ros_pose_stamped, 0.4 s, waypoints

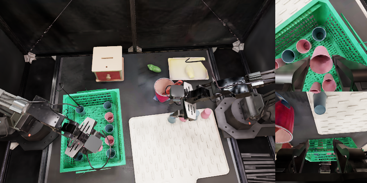R 13 -142 144, 1 62 -78, -100 4 2, 52. L -117 181 130, -14 -32 -94, -86 52 -5, 39. Camera -305 1 968, 45 0 -90, -5 -100 -2
right_pose: {position: {x: 0.0127, y: -0.1417, z: 0.1441}, orientation: {x: -0.651, y: 0.684, z: 0.233, w: 0.232}}
right_gripper: {position: 0.0518}
left_pose: {position: {x: -0.1171, y: 0.1809, z: 0.1304}, orientation: {x: 0.481, y: -0.859, z: 0.106, w: 0.139}}
left_gripper: {position: 0.0386}

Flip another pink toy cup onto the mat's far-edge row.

right_pose: {position: {x: 0.0080, y: -0.1195, z: 0.1793}, orientation: {x: -0.489, y: 0.696, z: 0.428, w: 0.305}}
right_gripper: {position: 0.0528}
left_pose: {position: {x: -0.0761, y: 0.1433, z: 0.1813}, orientation: {x: 0.410, y: -0.795, z: 0.339, w: 0.291}}
left_gripper: {position: 0.0277}
